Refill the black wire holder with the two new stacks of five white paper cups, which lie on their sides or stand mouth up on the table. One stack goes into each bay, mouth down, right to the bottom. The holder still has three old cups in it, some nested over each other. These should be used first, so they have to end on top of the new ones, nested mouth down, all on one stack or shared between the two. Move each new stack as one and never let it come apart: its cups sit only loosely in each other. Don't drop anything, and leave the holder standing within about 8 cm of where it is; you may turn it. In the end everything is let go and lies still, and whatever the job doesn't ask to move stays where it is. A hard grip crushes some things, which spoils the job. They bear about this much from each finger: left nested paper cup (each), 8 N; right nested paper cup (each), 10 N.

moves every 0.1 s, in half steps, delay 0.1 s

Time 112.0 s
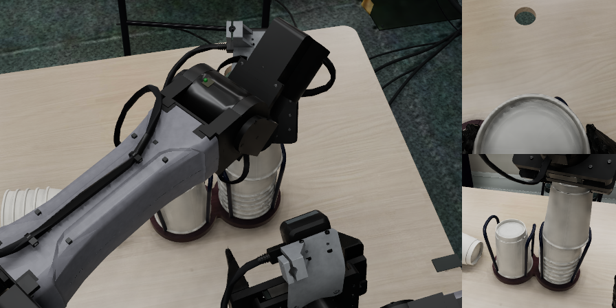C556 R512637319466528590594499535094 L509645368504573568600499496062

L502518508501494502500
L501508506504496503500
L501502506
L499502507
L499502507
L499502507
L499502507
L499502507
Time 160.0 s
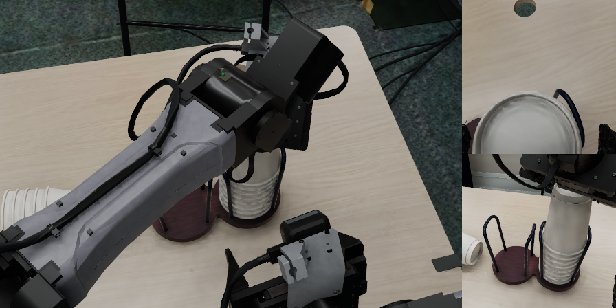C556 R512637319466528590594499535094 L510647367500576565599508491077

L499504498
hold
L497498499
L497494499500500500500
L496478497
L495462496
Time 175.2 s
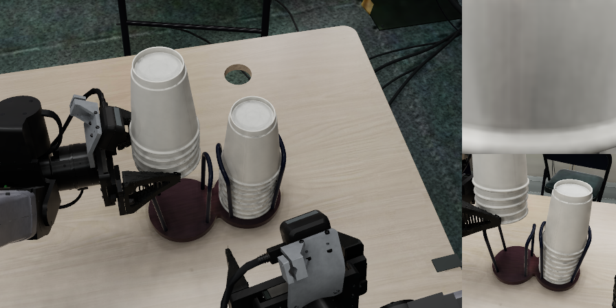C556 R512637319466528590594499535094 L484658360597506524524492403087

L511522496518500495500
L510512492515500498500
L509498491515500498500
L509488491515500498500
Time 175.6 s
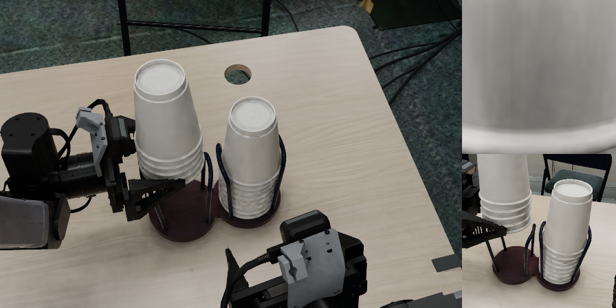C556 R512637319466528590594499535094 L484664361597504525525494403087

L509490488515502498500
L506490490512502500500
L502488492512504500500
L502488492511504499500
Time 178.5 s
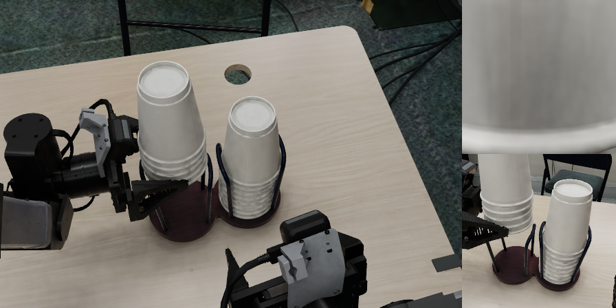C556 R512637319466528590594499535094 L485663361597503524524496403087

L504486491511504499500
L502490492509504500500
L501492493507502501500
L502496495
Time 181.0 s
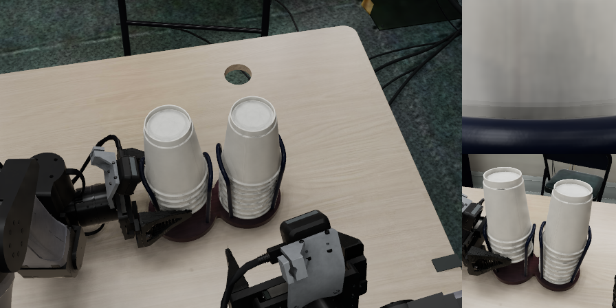C556 R512637319466528590594499535094 L486682360597501523523498403087

L502496499507500501500
L502496499507500501500
L500500500503500501500
L500502500498500501500
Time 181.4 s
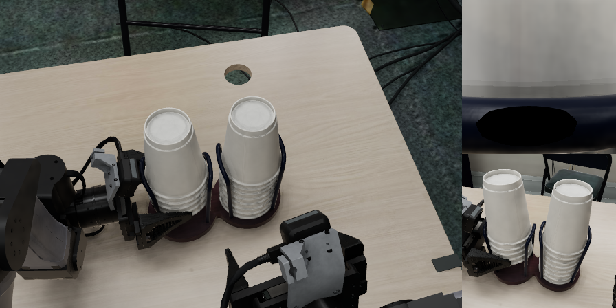C556 R512637319466528590594499535094 L486683360597501523523499403087

hold
hold
hold
hold
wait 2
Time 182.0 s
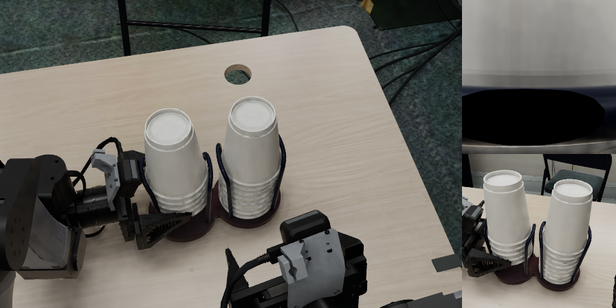C556 R512637319466528590594499535094 L486683360597501523523498403087

hold
L500496500
L500494500
L500494500
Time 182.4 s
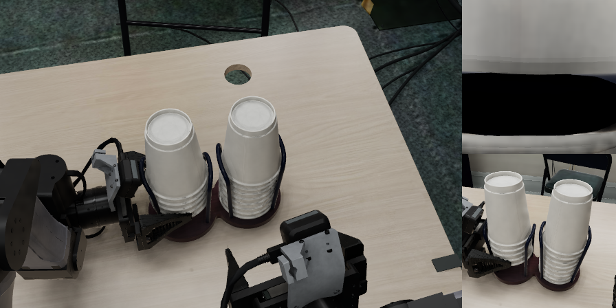C556 R512637319466528590594499535094 L486684360597502523523497403087

L500508500503500498500
L500524500
L499530503508500498500
L501530506508500498500
L501514506508500498500
L500502504508500498500
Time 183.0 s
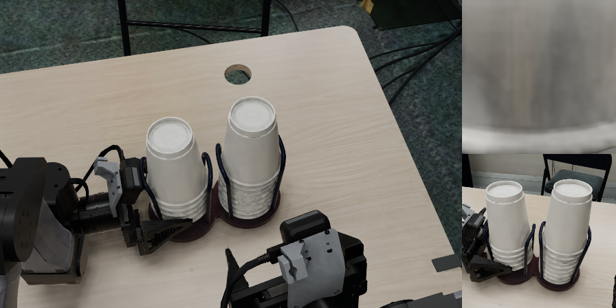C556 R512637319466528590594499535094 L486688360597501523523498403087

L500500504
L499506503502500499500
L501508502
L501508502
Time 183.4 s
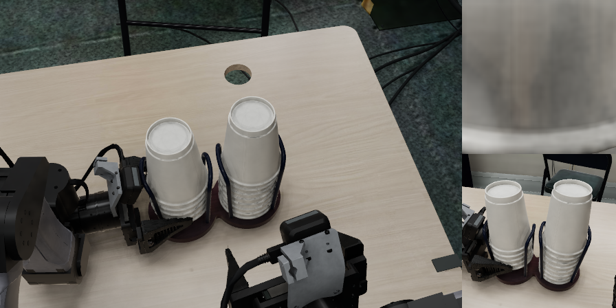C556 R512637319466528590594499535094 L486688361597500523523500403087

L501508502
L500508500
L500508500
L501508502
L501508502
L501508502
L501508502
L501508502
L500506500
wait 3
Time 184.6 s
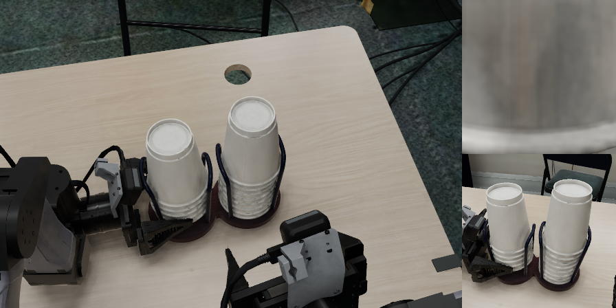C556 R512637319466528590594499535094 L486689361597500523523499403087

hold
hold
hold
hold
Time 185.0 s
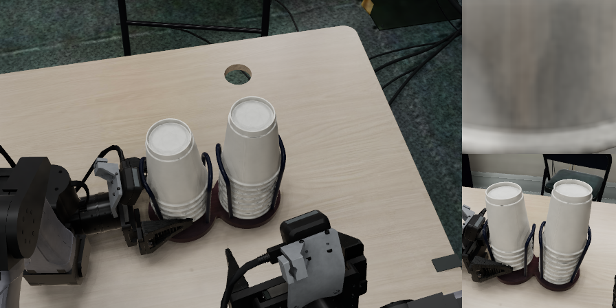C556 R512637319466528590594499535094 L486688361597500523523500403087

hold
L500502500500500500507
L500502500500500500507
L500502500500500500505
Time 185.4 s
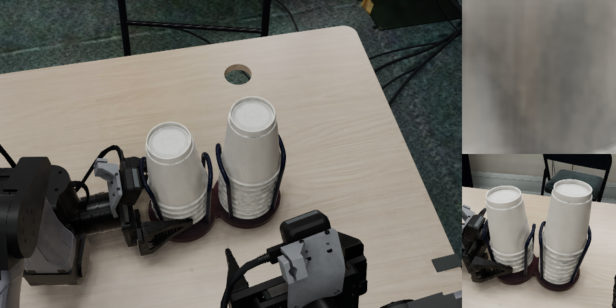C556 R512637319466528590594499535094 L486688361597500523523500403091

hold
hold
hold
L500502500
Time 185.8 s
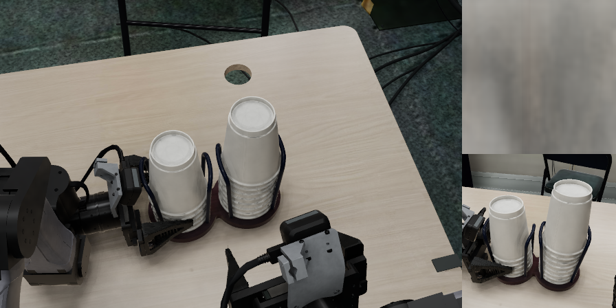C556 R512637319466528590594499535094 L486688361597500523523501403093

hold
L478486498497490502500
L458472498497478504500
L427454488494462506500
L400432489498448508500
L396410489499438510500
L402400488499434510500
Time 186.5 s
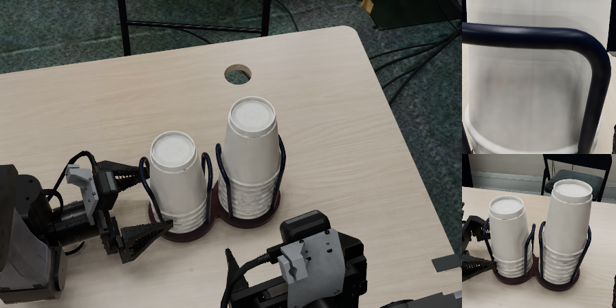C556 R512637319466528590594499535094 L475681357592502538538499408093

L427402492495440507500
L443410500491446505500
L460446506485458502500
L468480504478466498500
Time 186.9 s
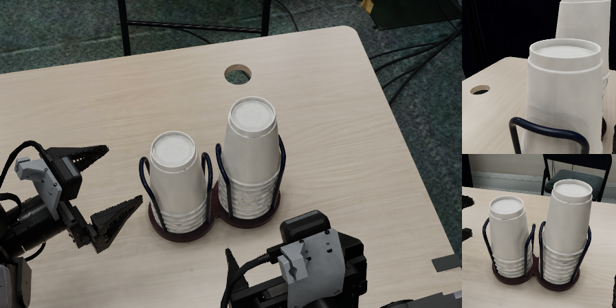C556 R512637319466528590594499535094 L466661355580502560560506420093

L474514503476474497500
L481524499478482498500
L485518497486486499500
L486508496490490499500
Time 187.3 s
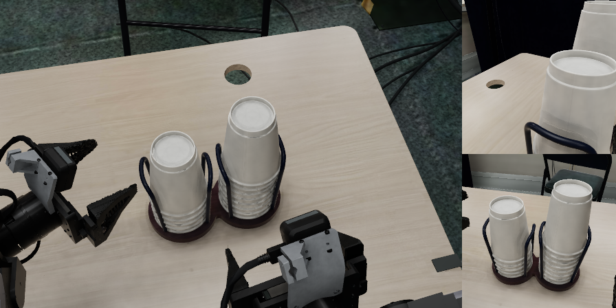C556 R512637319466528590594499535094 L464660356574506567567501426093

L489506497496492500500
L490506499499494503500
L490504499499494503500
L490504499499494503500
L490504499499494503500
L491504500499494503500
L491504500499494503500
L489504501499494503500
L489504501499494503500
L491504500499494503500
L491504500499494503500
L491504500499494503500
L491504500499494503500
L491504500499494503500
L490504499498494501500
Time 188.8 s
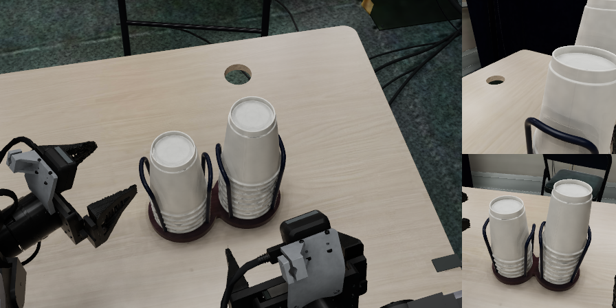C556 R512637319466528590594499535094 L464661356574507567567499426093

L492502498
L494502497
L498500497
L498500497
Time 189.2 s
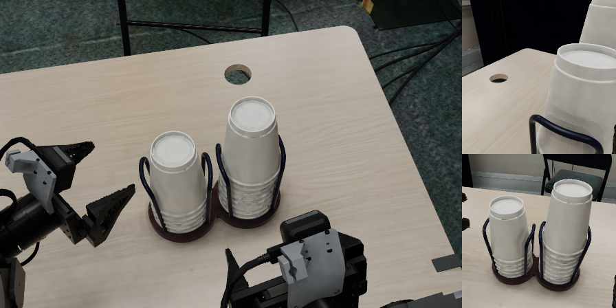C556 R512637319466528590594499535094 L463661357573507568569499427093

L498500497
L498500497
L498500497
L498500497
L498500497
L498500497
L498500497
L500498496
L499496498
L499494498
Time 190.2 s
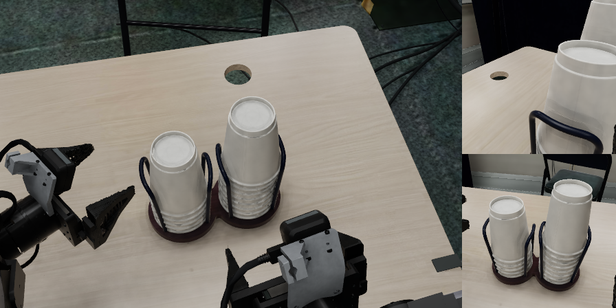C556 R512637319466528590594499535094 L462662356572508569569498428093

hold
hold
hold
hold
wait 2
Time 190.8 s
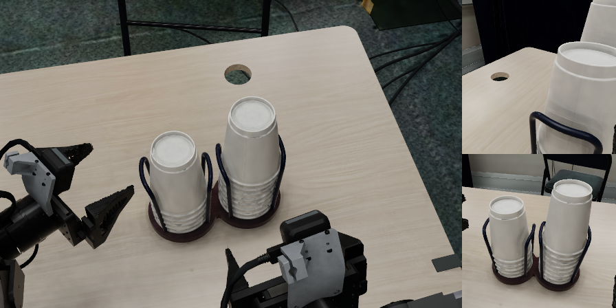C556 R512637319466528590594499535094 L462661356572508569569499428093

hold
hold
hold
hold
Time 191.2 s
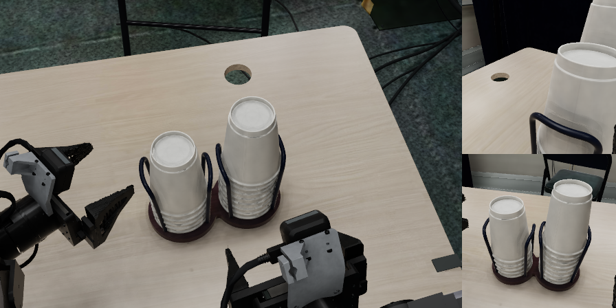C556 R512637319466528590594499535094 L462661356572508569569499428093

hold
hold
hold
hold
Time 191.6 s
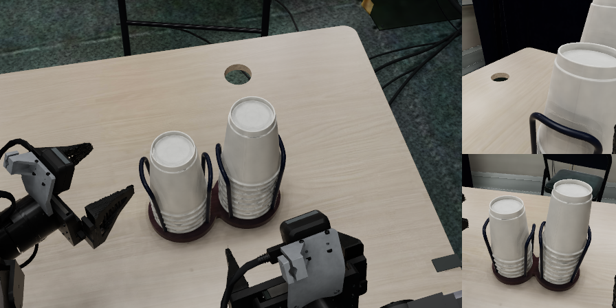C556 R512637319466528590594499535094 L462661356572508569569499428093

done
